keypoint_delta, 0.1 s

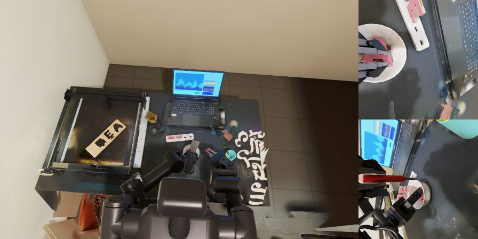R 199 1169 317, -44 63 64, -81 2 -58, 16. L 113 1317 349, 18 84 51, 94 0 -35, 16. Camera 1363, 2 91 41, 100 -2 0

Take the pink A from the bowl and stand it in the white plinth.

R500500500487500491513499509 L499499501504500498496501501
